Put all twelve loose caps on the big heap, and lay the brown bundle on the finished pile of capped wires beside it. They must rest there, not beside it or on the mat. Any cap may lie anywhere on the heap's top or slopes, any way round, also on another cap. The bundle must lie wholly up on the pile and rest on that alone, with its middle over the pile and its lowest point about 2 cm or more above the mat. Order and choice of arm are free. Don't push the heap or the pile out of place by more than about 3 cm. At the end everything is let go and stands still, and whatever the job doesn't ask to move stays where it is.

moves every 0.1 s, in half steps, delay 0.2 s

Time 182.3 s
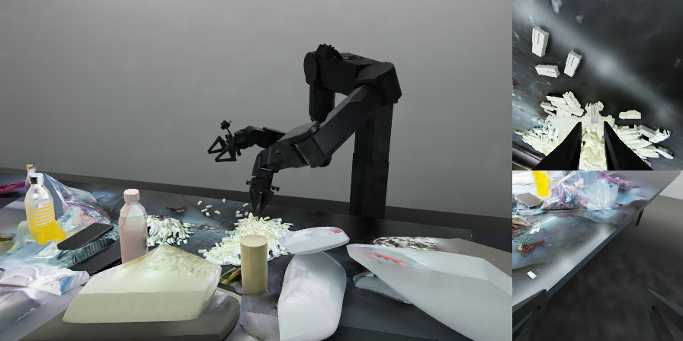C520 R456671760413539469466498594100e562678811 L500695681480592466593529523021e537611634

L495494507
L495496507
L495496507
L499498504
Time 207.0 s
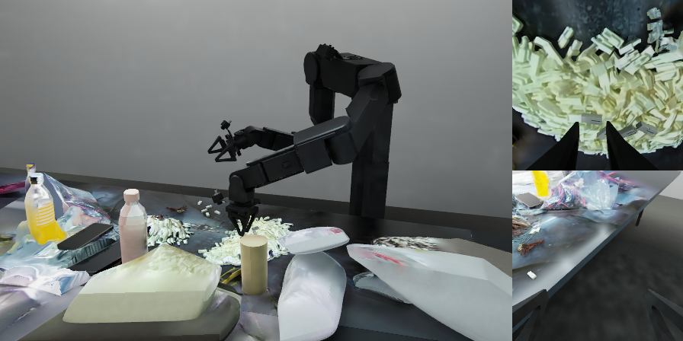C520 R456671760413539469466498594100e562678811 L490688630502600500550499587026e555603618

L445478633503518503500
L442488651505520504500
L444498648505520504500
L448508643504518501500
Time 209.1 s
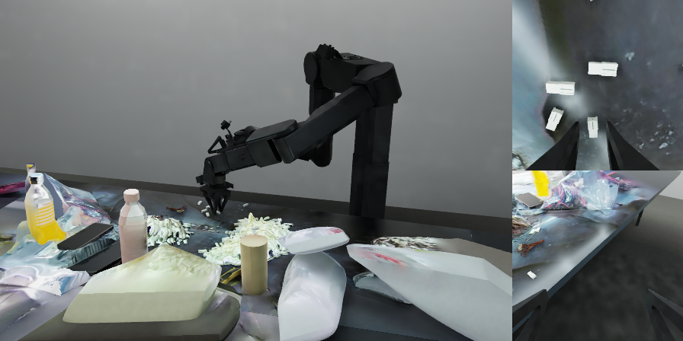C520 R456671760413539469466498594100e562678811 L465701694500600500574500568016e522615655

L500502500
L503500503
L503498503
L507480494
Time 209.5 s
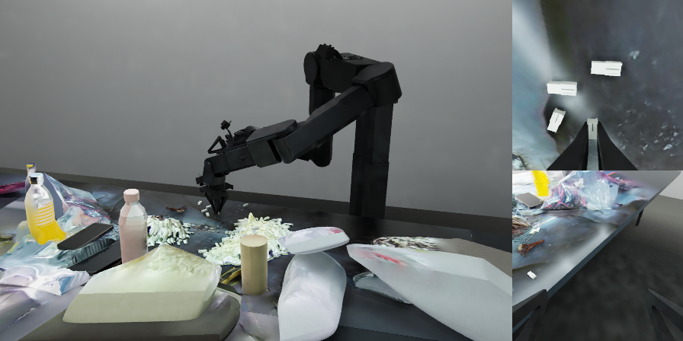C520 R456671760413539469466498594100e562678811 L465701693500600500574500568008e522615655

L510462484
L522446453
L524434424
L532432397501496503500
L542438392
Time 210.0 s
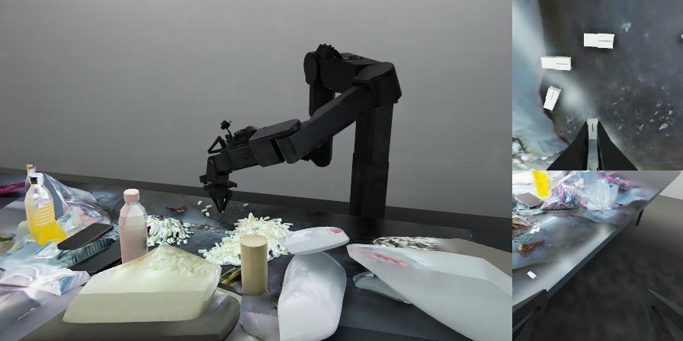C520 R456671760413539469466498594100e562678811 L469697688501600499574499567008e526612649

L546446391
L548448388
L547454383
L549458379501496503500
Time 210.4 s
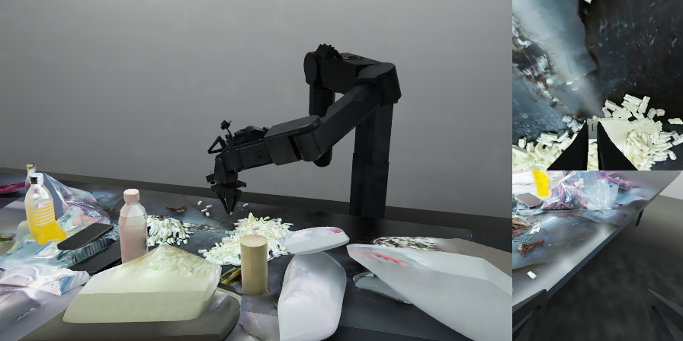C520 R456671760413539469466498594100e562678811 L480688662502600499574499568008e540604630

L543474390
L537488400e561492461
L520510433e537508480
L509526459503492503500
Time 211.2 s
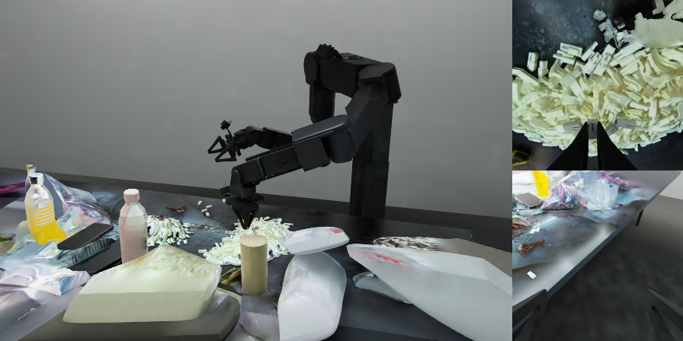C520 R456671760413539469466498594100e562678811 L491688636501600500572499569008e555602618

hold
hold
hold
hold
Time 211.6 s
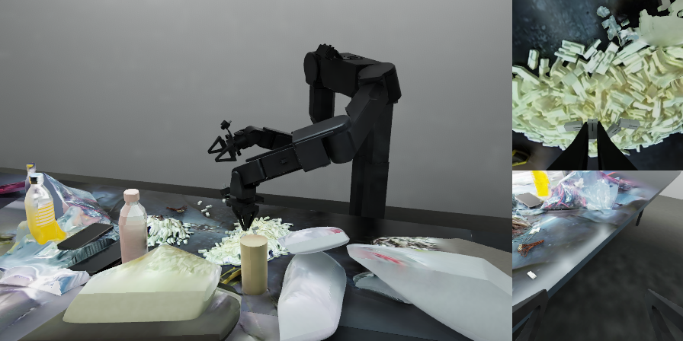C520 R456671760413539469466498594100e562678811 L491688635501600500572499569008e555602618

L497496501500500500521
L499492502500500500521
L490480516502504501512
L481466527501508503500
L458466561505512504500
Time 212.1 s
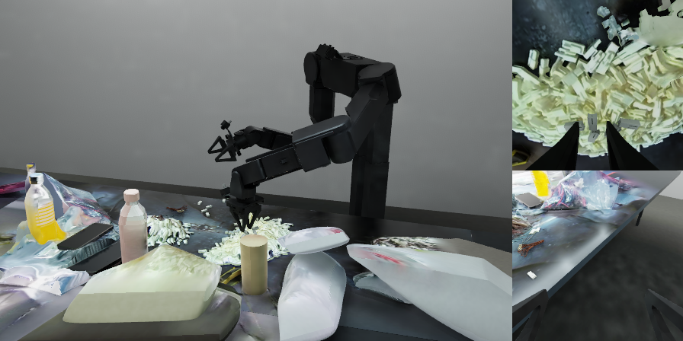C520 R456671760413539469466498594100e562678811 L491688635501600500572499569027e555602619

L438466592506518507500
L426480615506522507500
L424488615507522505500
L421496612507522505500
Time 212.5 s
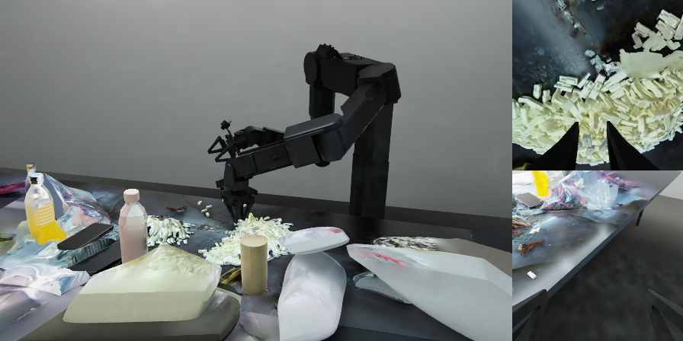C520 R456671760413539469466498594100e562678811 L483685651500600503580498560027e546602625

L418498606506520507500e426522575
L422506603506520507500e429526583
L428520604509518505500
L444542584504516501500
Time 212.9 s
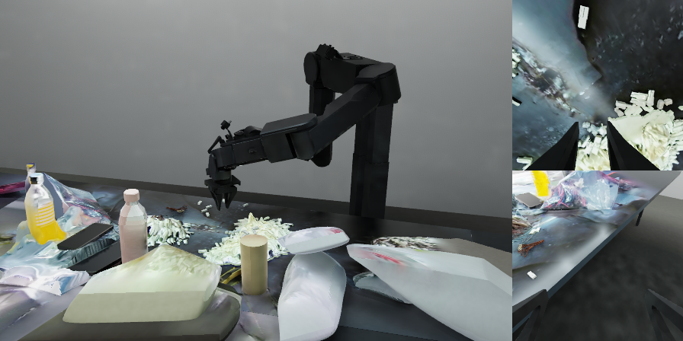C520 R456671760413539469466498594100e562678811 L467685674497600508589499545027e531606640

L452546568504514501500
L469550533502512501500
L483552511500508500500
L493544491498502499500
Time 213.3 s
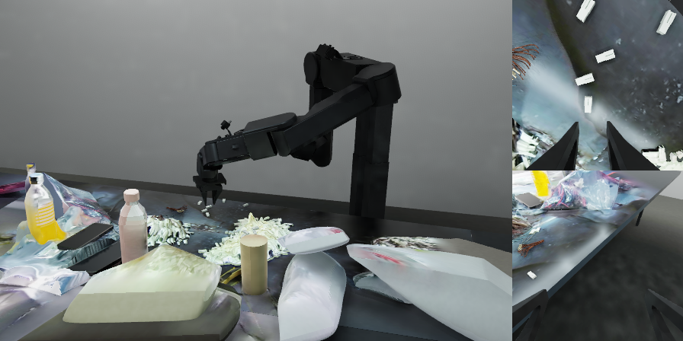C520 R456671760413539469466498594100e562678811 L457693692496599514595500530027e520610656

L499534487
L500518487
L501510492
L500506494
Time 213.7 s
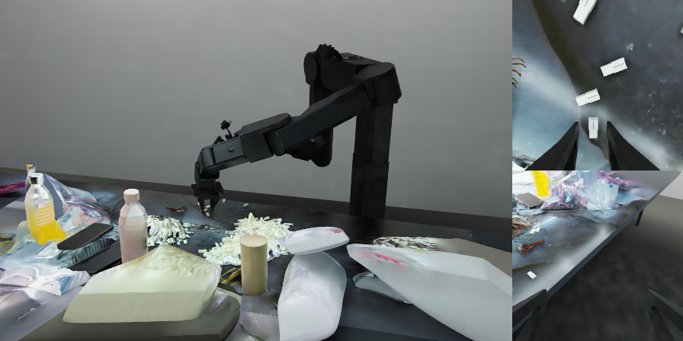C520 R456671760413539469466498594100e562678811 L456700691496599514595500530027e517612663

L501504496
hold
hold
hold
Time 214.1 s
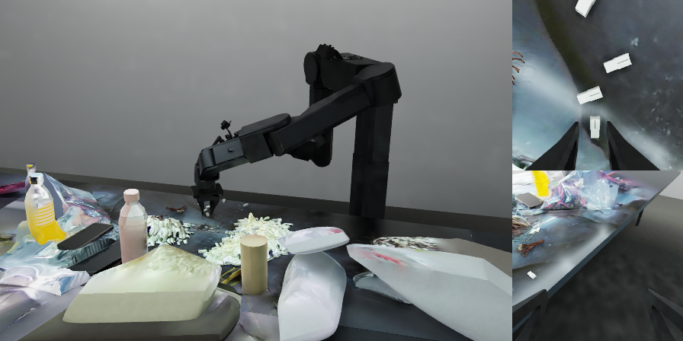C520 R456671760413539469466498594100e562678811 L456700690496599514595500530027e517612664

hold
L504504501500502500480
L504506501500502500480
L503504499500502500492
hold
L502500501
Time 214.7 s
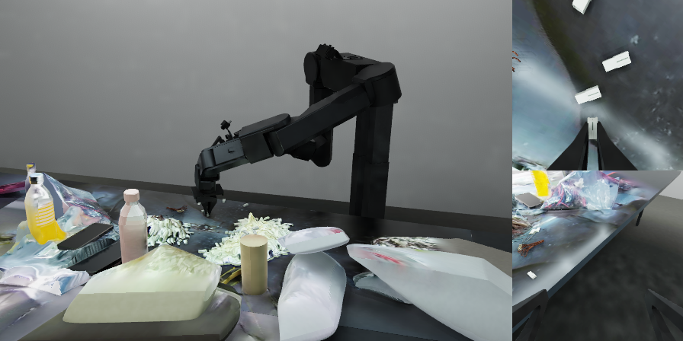C520 R456671760413539469466498594100e562678811 L457701690496599513596500529007e517612664

L502498501
L507480492500498500500
L511462487500496500500
L526448458502494501500
L535438438501492503500
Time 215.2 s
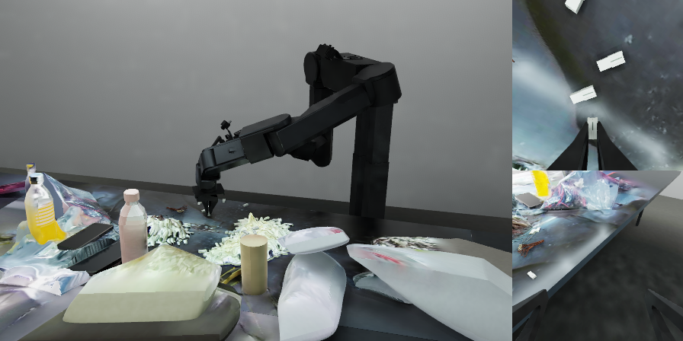C520 R456671760413539469466498594100e562678811 L459700690498599512596499529008e519612661

L547434417500492504500
L557434414500492504500
L564442413501492503500
L565446411501492503500e591482408
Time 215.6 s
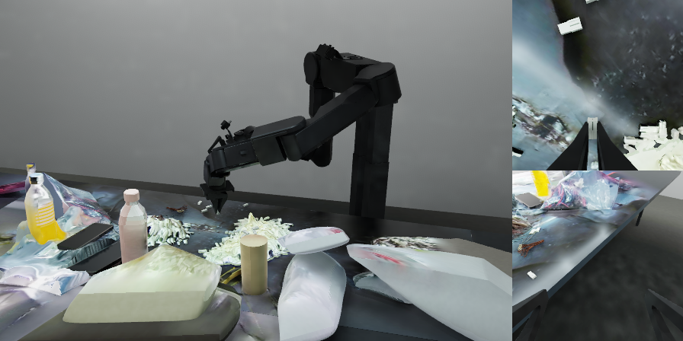C520 R456671760413539469466498594100e562678811 L468692675498599511593498537008e529609642

L564452406500490504500e595484416
L565460409504488506500
L572486415502490501500
L562498423500490500500
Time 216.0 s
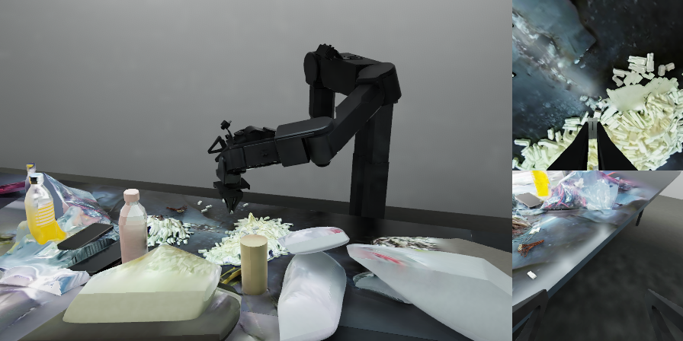C520 R456671760413539469466498594100e562678811 L481683655496599509590500544008e546605625

L539516452500492500500
L520528475500494500500
L507524494
L500514496
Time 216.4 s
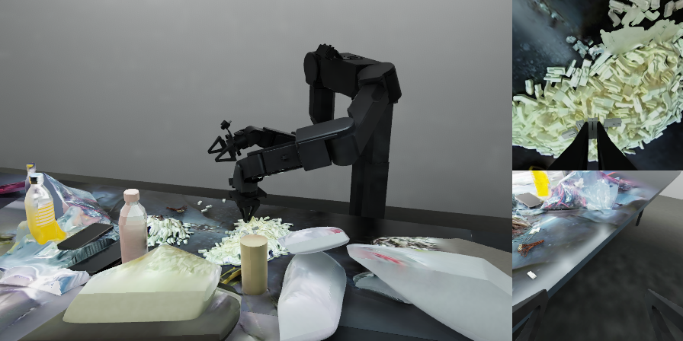C520 R456671760413539469466498594100e562678811 L493686641497600508587499550008e558604617

L493502495
L492498499
L494496500
L494496500
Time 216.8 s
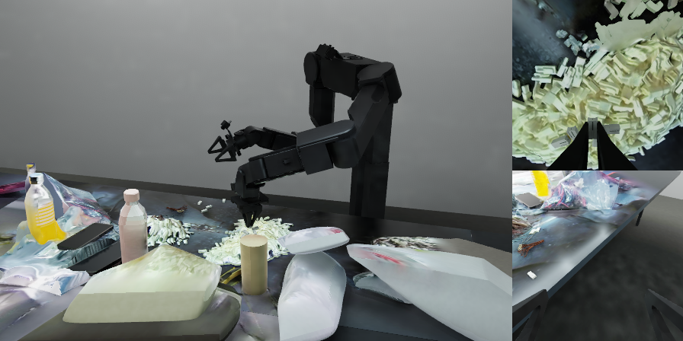C520 R456671760413539469466498594100e562678811 L493688641497600508586499550008e559605617

L494496498
L494496498
L494496498
L496498499
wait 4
L497496501500500500532
L500492500500500500532
L498474512500496500520
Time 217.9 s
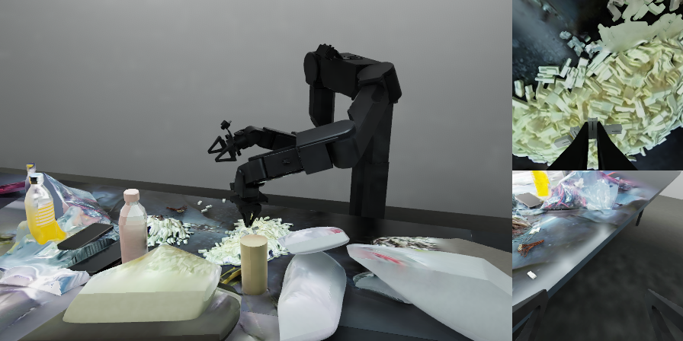C520 R456671760413539469466498594100e562678811 L493688641496600508586499551013e558605617

L497458525
L495458571499498502500
L493466600499492502500
L498486638502496501500
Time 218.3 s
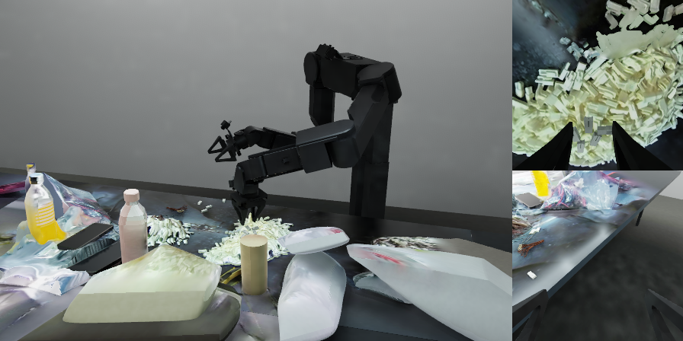C520 R456671760413539469466498594100e562678811 L492684645497600506582499557038e557606618

L498500661503498499500
L508518676504500495500
L510524670501496496500
L508528658500496496500
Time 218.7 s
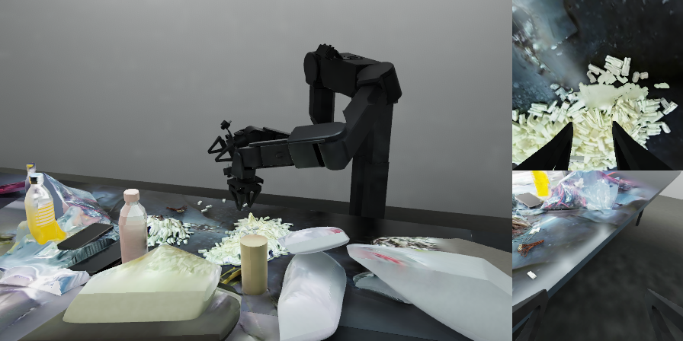C520 R456671760413539469466498594100e562678811 L489684671496600503576501565038e550610624

L509532650500496496500
L510538629500494496500
L512544611500494496500e445526576
L512548572498494495500e455512560
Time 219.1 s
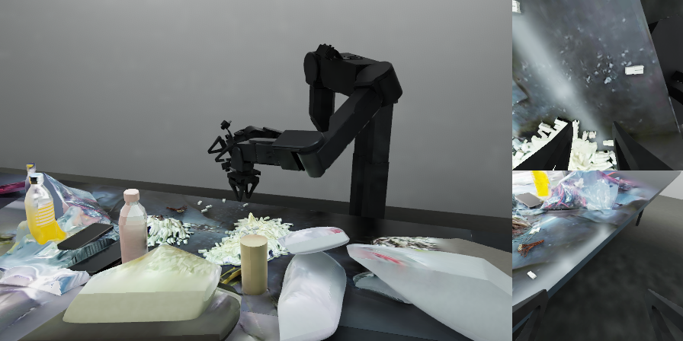C520 R456671760413539469466498594100e562678811 L488689696498600502571500571038e538619636

L508546543496496494500
L498534510497494497500
L503532497497496497500
L508526495e491490507
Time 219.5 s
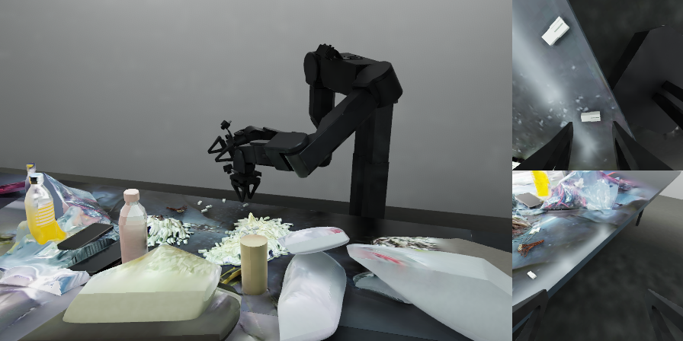C520 R456671760413539469466498594100e562678811 L489697711500600501567500574038e530624648

L506518496e487482506
L501504492
L499500491
L501500492
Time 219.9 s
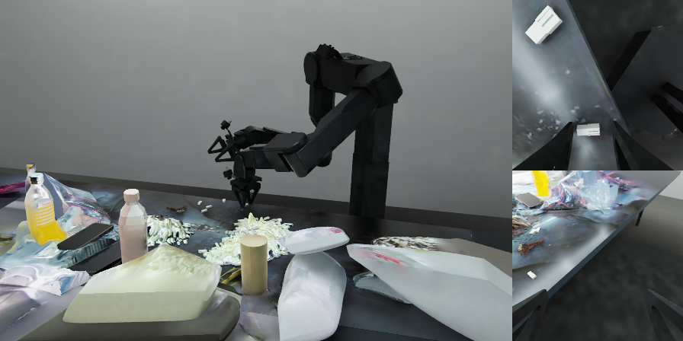C520 R456671760413539469466498594100e562678811 L490701711500600500567499574039e529624649

L501500492
L501500492
L501500492
L500500494
L500500496
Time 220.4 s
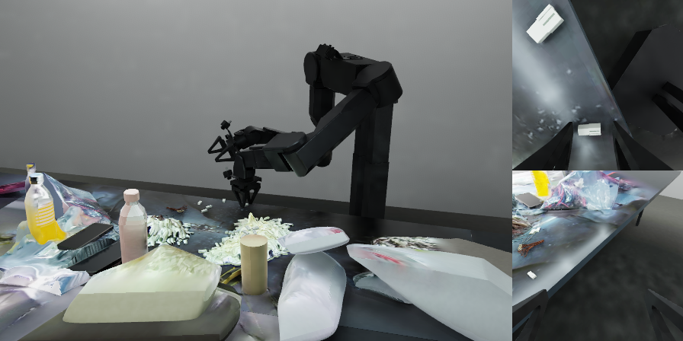C520 R456671760413539469466498594100e562678811 L490701711501600500567499574039e529624649

hold
hold
L499502497500500500478
L499504497500500500478
L499504497500500500489
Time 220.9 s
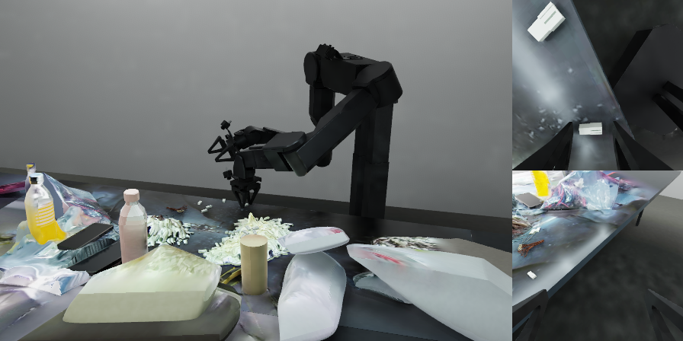C520 R456671760413539469466498594100e562678811 L490701710501600500567500574028e529623649

L503504499
L503500499e491484501
L503498499e489480502
L503480491
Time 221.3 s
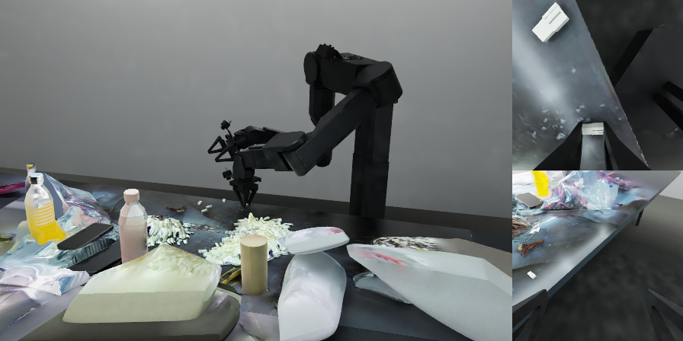C520 R456671760413539469466498594100e562678811 L490701710501600501566499575019e529622649

L505464487
L504448455
L507442428
L507442398
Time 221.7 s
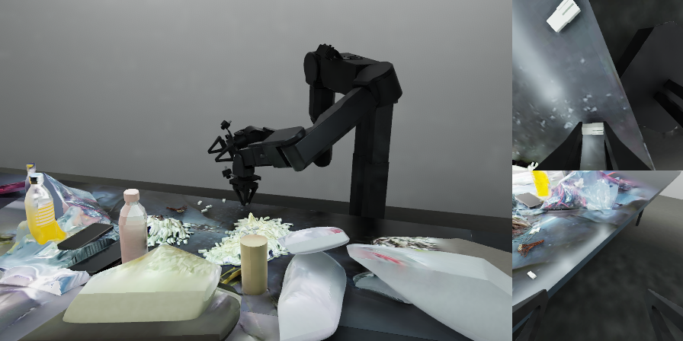C520 R456671760413539469466498594100e562678811 L490697705501600499567500575019e530616645

L509444388e555436420
L508450379501502503500e562438425
L508454373
L510468374
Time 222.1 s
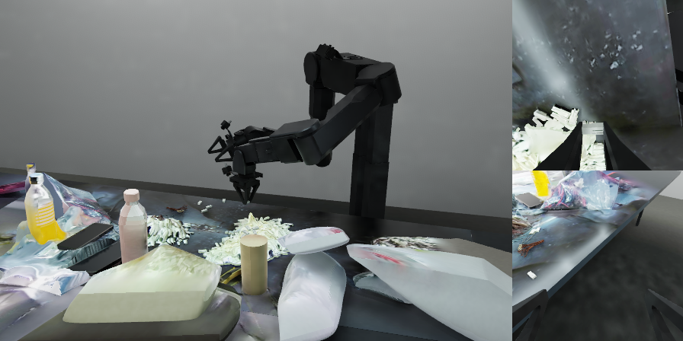C520 R456671760413539469466498594100e562678811 L491688685502600500567499574019e538607632

L509472371
L503484375499496502500
L502496384
L503520422
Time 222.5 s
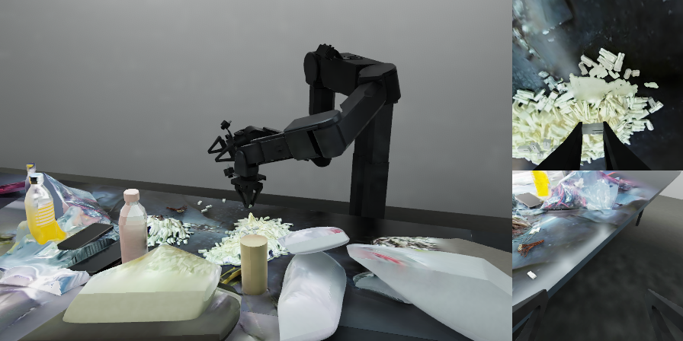C520 R456671760413539469466498594100e562678811 L493681661501600500569499572019e550599621

L501534451498498499500
L502532482
L506530496
L505522508e501520503
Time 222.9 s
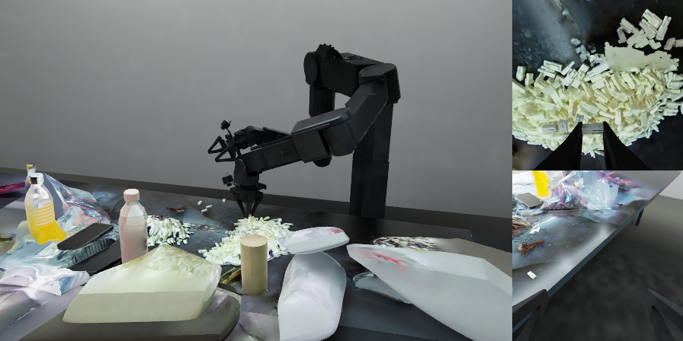C520 R456671760413539469466498594100e562678811 L493684645500600500567500574019e555597618

L505512510e502518501
L502508511
L499502508
L499504508
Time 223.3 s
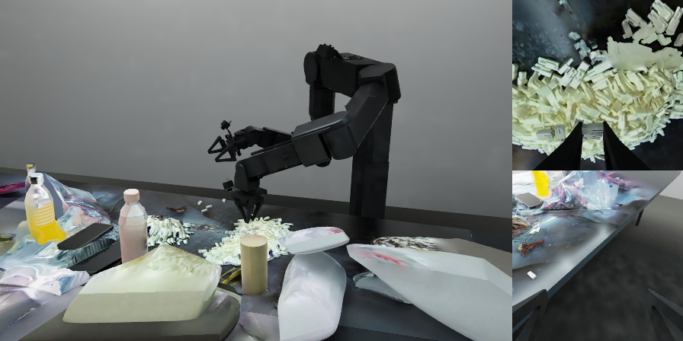C520 R456671760413539469466498594100e562678811 L494686646501600500568499574019e555599618

L499504508
L502504507
L502502505
hold
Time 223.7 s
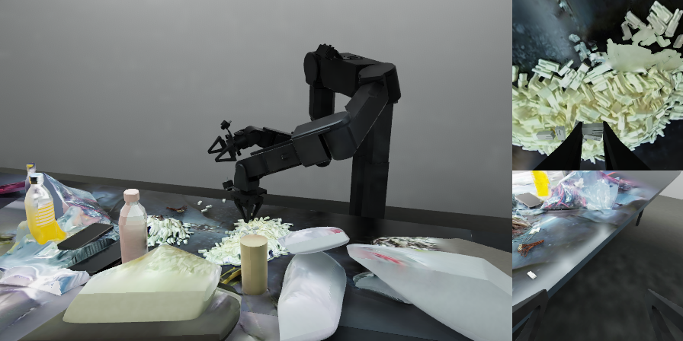C520 R456671760413539469466498594100e562678811 L494687646500600500568499573019e555599618

hold
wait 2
L499498502500500500521
L499494502500500500521
L494482517502496501512
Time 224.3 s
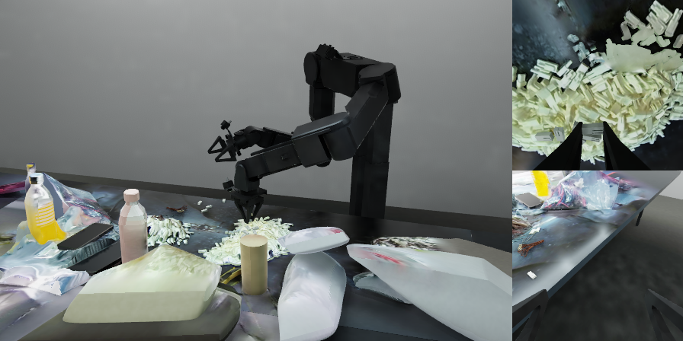C520 R456671760413539469466498594100e562678811 L494687646501600500568499573027e555600618

L488470532501492503500
L476470572504488506500
L467476601504486506500
L461486629506488507500
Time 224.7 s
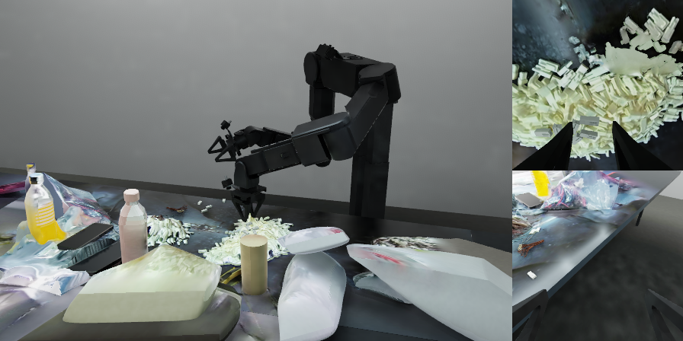C520 R456671760413539469466498594100e562678811 L492684650500600499561501579039e553601620

L462496637507484505500
L468508640508482503500
L466512639507482505500
L465514636505480504500
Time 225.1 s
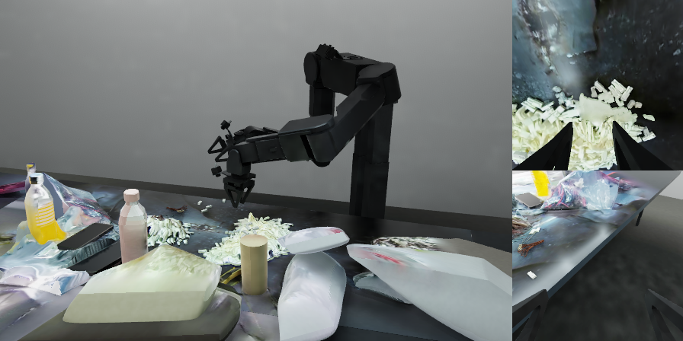C520 R456671760413539469466498594100e562678811 L483683674495600500548502588039e542605629

L465516636505478504500
L463524629505476504500
L462532616503476503500
L464540591501476503500
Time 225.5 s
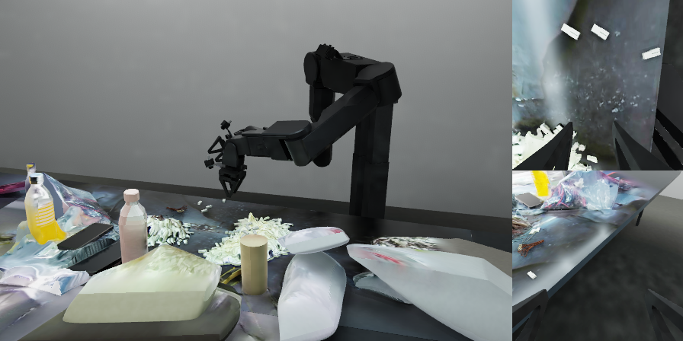C520 R456671760413539469466498594100e562678811 L477685699492600502535501594039e530613643

L468544580503476503500
L477550545501476503500
L485552522499480502500
L491542501499486502500
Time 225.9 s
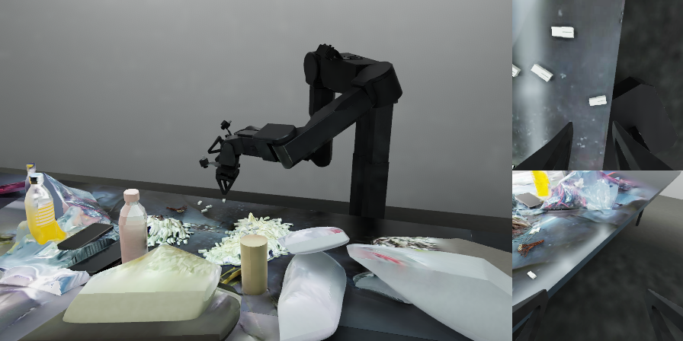C520 R456671760413539469466498594100e562678811 L471692719489599503520499598039e522622661

L493532489498490499500
L494518487498494499500
L493510491
L495506492
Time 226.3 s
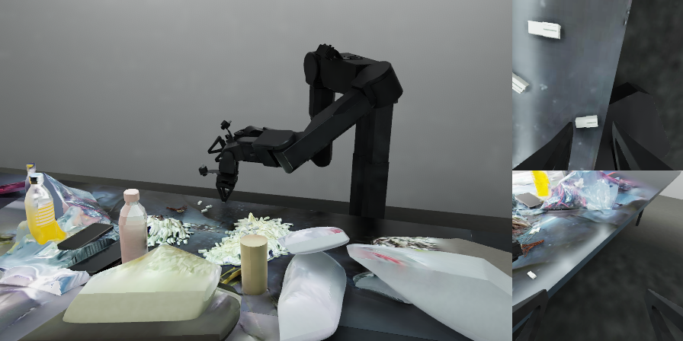C520 R456671760413539469466498594100e562678811 L470700721488599502512499599039e522627666

L496504492
L496502494
L496502494
L498502495
